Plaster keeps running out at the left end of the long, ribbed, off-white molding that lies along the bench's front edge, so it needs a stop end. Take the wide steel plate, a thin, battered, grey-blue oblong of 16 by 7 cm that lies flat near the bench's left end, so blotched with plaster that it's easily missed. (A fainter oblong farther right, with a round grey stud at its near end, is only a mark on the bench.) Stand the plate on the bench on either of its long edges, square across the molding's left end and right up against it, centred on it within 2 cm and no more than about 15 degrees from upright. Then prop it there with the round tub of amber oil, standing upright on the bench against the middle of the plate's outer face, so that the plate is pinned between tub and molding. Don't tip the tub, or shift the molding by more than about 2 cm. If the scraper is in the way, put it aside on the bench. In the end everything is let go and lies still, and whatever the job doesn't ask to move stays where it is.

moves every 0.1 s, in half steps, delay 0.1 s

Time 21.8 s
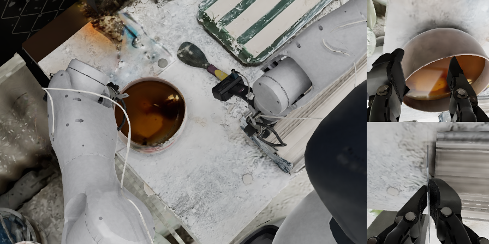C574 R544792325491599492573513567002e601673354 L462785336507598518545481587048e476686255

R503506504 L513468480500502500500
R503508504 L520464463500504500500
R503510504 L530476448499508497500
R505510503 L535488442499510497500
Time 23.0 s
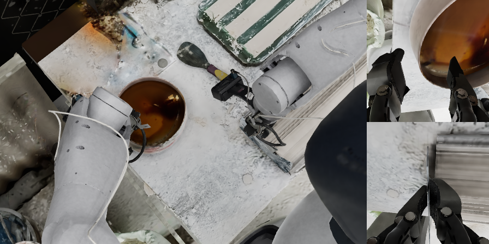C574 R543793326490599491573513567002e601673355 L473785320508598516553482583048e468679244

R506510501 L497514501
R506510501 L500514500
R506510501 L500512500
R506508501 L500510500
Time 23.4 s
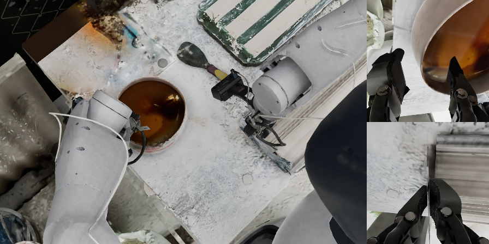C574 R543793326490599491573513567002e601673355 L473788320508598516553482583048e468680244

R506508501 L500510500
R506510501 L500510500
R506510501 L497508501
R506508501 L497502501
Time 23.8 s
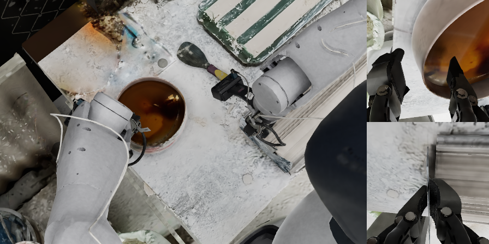C574 R543793326490599491573513567002e601673355 L473790320508598516553482583048e468682245

R506508501
R506510501
R506508501
R506508501
R506510501
R506508501
R506508501
R506510501
R506508501
R506508501
R506508501
R506508501
R506508501498500499522 L500500500500502500460
R506508501498500499522 L500500500500502500460
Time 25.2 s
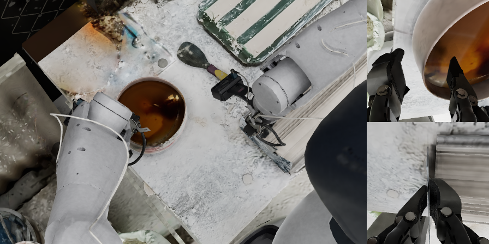C574 R543793326490599491573513567006e601673355 L473789320509598516553482583035e468682245

R504506500500500500516 L500500500500500500466
L500500500500500500485
hold
hold
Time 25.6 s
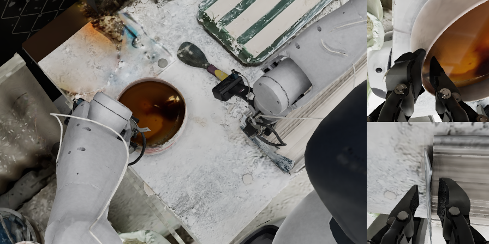C574 R544794326490599491573513567023e601673355 L473789321509598516553482583004e468682245

hold
R503490499
R504480502
R505458507
R506444510
R517440523501502507500
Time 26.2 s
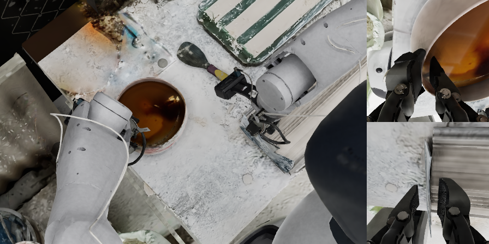C574 R545787326491599491573513567023e606670354 L473789321509598516553482583004e468682245

R530444534501502512500
R526460527500502509500
R529464531499504511500
R538464538499504515500
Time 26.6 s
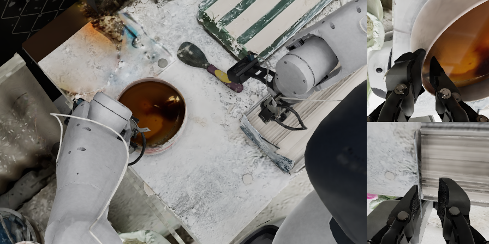C574 R551779332484598490572518567023e621665353 L473789321509598516553482583004e468682245

R545460544500506518500e627510483
R528472528499504511500e588514488
R524472524499504511500
R528472528501502512500
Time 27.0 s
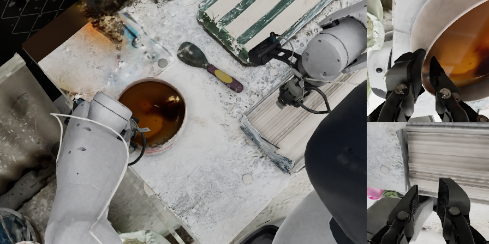C574 R559773339476597490571525566023e639666350 L473789321509598516553482583004e468682245

R526472527498504512500
R521476525499504511500
R517480520500504509500
R510484512501502507500
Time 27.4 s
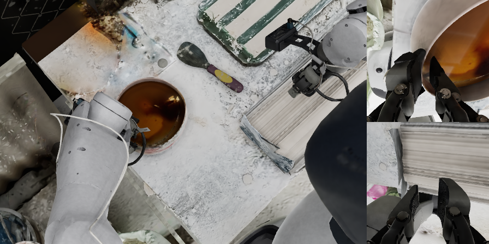C574 R564769343469595490570530564023e651667345 L473789321509598516553482583004e468682245

R508486511
R508488511501502503500
R508490511500502504500e523510490
R506492510e522510489
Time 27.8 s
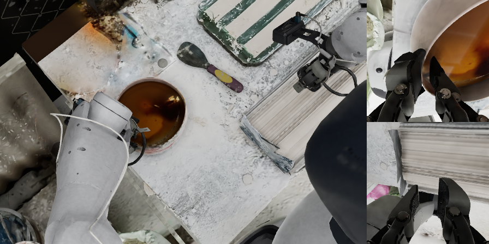C574 R566767345467594490570532564023e656668342 L473789321509598516553482583004e468682245

R504492509
R506490510501502503500
R506492510502502505500
R503494506
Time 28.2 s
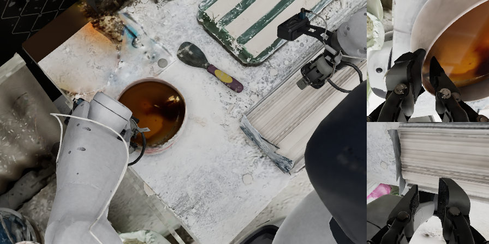C574 R567766346465593490570533563023e659669341 L473789321509598516553482583004e468682245

R500496504
R498498504
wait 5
L500496500
L501490498
L510480494
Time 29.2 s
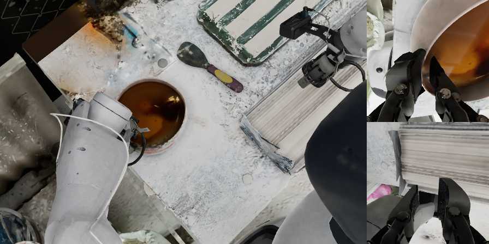C574 R567766346464593491570534563023e660669340 L473789320508599515554483583004e468681244

L520472492503504499498
L541472483504508497498
L554472479504512497497
L540478489504508497497
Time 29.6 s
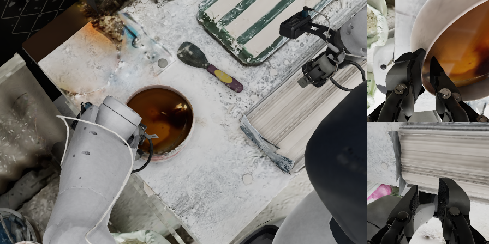C574 R567766347464593491570534563023e660669340 L480787314509599513558485580004e467678242

L541480490505508498497
L548480482505510498497
L553482481505510496497
L552482482504510497497
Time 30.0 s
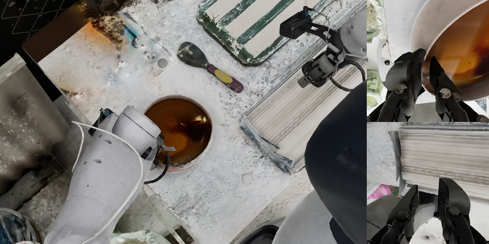C574 R567766347464593491570534563023e660669340 L490786308510599512564484575004e467675239

L553480481504512500497
L554482483505510498497
L555484482505510496497e492496485
L555482477504510497497
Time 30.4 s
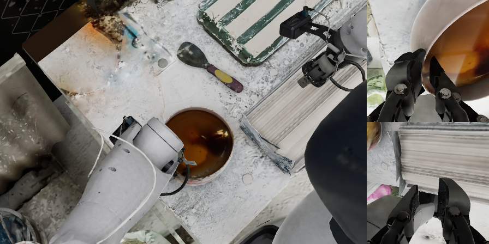C574 R567766347464593491570534563023e660669340 L499785303510599512570485570004e466673238

L553484481504508497497
L552486478505506496497
L553486473505502498497
L550486474
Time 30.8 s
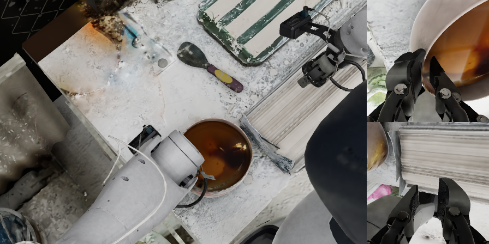C574 R567766347464593491570534563023e660669340 L509784295510599511573485567004e466673236

L545492479505502496497e504488500
L537496486e507486504
L533498486
L524496493
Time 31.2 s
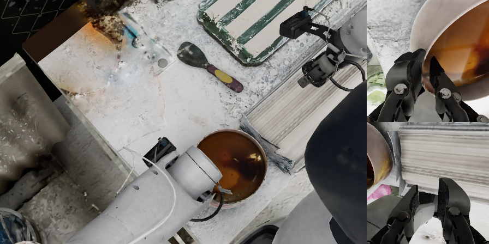C574 R567766347464593491570534563023e660669340 L516785290511599512573483566004e466672236

L519502499
L517508502e508496515
L518510500e511494517
L513506500
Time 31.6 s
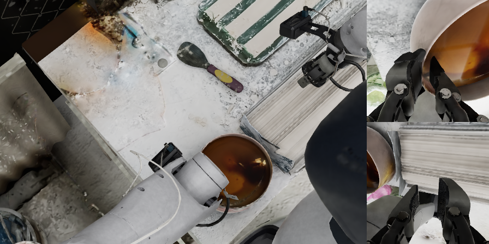C574 R567766347464593491570534563023e660669340 L518787288512599512573483566004e466672238

L511504506
L512506507
L512508507
L508504506
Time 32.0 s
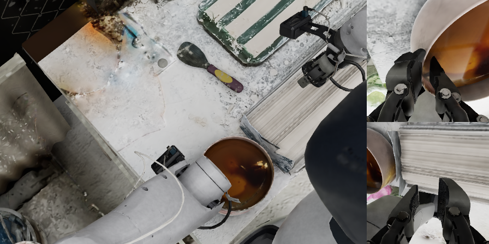C574 R567766347464593491570534563023e660669340 L519789288512599512573483566004e467673239

L508502506
L508502506e506496510
L508502506e506496510
L508502506
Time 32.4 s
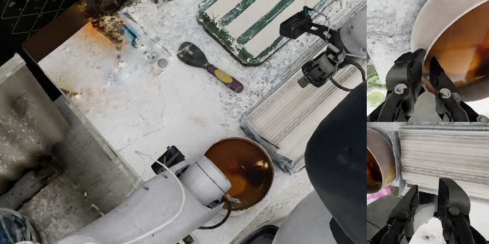C574 R567766347464593491570534563023e660669340 L519789288512599512573483566004e467673240

L508502506
L508502506
L508502506
L508502506
L508502506
L508502506
L508502506
L508502506
L508502506
L508502506
L508502506501500498521
L508502506501500498521
L506498506503500499516
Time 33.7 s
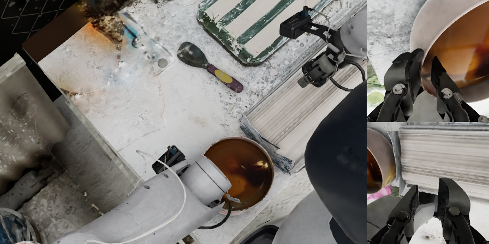C574 R567766347464593491570534563023e660669340 L519790288512599512573483566021e468673240

L504498505
L504498500
hold
hold
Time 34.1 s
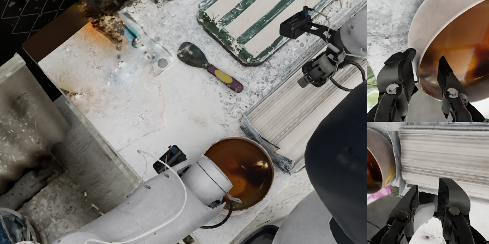C574 R567766347464593491570534563023e660669340 L520790289512598513573482566024e468673241

L505498507
L510500512
L516500517
L521500520
L521498520
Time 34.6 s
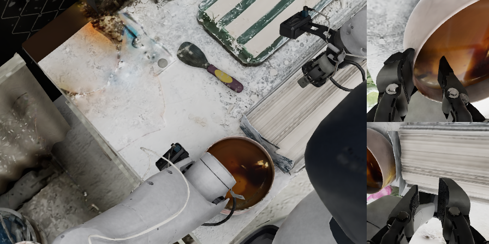C574 R567765347464593491570534563023e660669340 L522790291512599512573483567025e469674243

L516498517
L515498515
L516498517
L511498513e512492515
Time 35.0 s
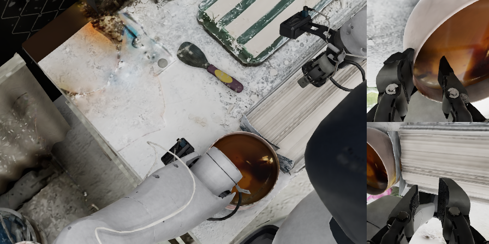C574 R567765347464593491570534563023e660669340 L524790293512598513573483566026e471674245

L511498513e514490516
L511498513
L510498512
L511498513
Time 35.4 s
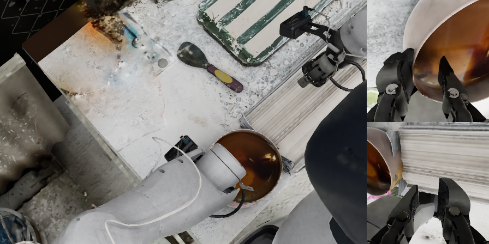C574 R567765347464593491570534563023e660669340 L526790294512599512573483567026e472673247

L510498512
L510496512
L510496512
L510496512
L510496512
L510496512
L510496512
L510496512
L510496512
L510496512
L510496512
L510496512
L510496512
L508496511
L506496510
L505492507504502497513
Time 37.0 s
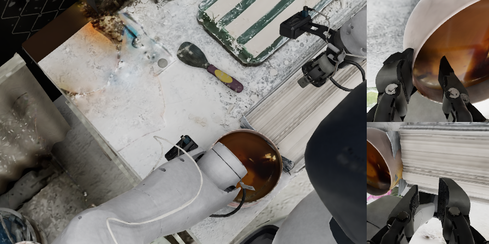C574 R567765347464593491570534563023e660669340 L526790294511599512573484567026e472673248

L502488505504502497513
L499466502501500498511
L494450499500498500505
L480438496
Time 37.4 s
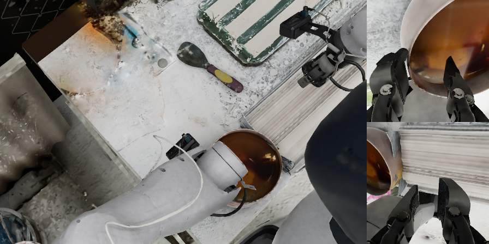C574 R567765347464593491570534563023e660669340 L526784294513598512573483566041e472669244

L464436488
L446446483
L438460476e489456435
L441470475e493462440
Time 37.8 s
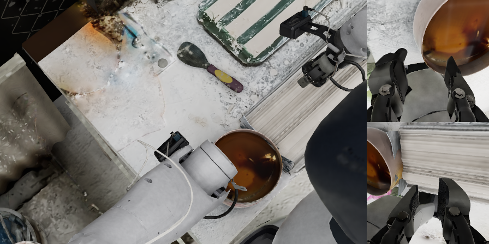C574 R567765347464593491570534563023e660669340 L518774290513598512573482566042e470661235

L448472479
L456476481
L463482485
L470486489
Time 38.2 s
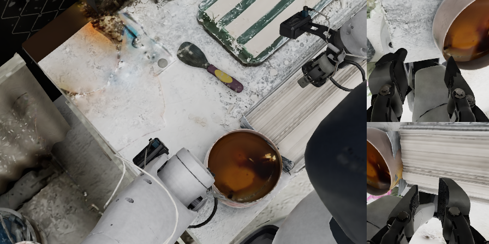C574 R567765347464593491570534563023e660669340 L509769286513598512573482566042e469656225

L475488491503500499500
L481490492
L484492492
L485492494
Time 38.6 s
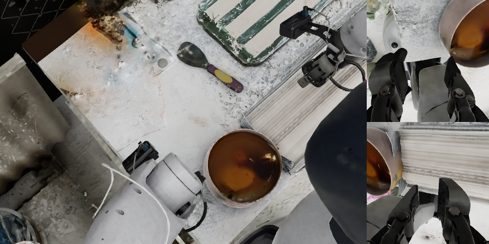C574 R567765347464593491570534563023e660669340 L506767284513598513574482565042e468655221

L485492494
L485494494
L485494494
L490496497
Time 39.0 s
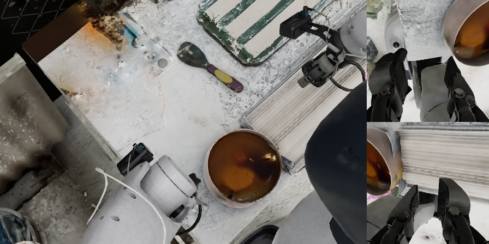C574 R567765347464593491570534563023e660669340 L503766283513598513574482565042e468654218

L494498499
hold
hold
hold
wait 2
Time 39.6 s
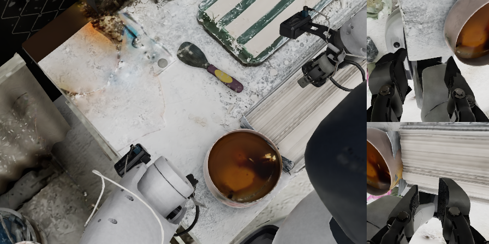C574 R567765347464593491570534563023e660669340 L503766283513598514573481565042e468654217

hold
hold
hold
hold
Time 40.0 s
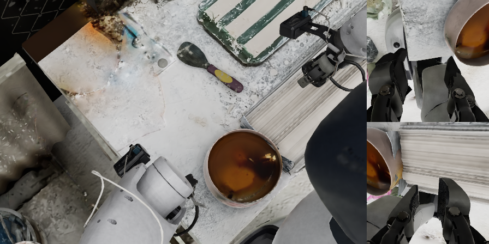C574 R567765347464593491570534563023e660669340 L502766283513598514573481565042e468654217

hold
hold
hold
hold
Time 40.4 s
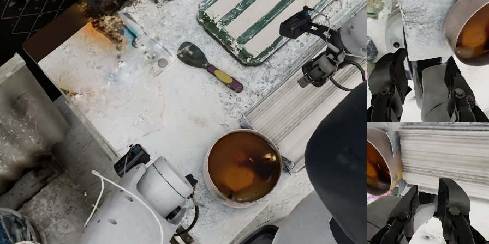C574 R567765347464593491570534563023e660669340 L502766283513598514573481565042e468654217

hold
hold
hold
hold
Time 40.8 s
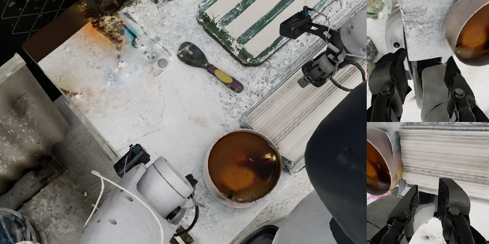C574 R567765347464593491570534563023e660669340 L502766283513598514573481565042e468654217

done
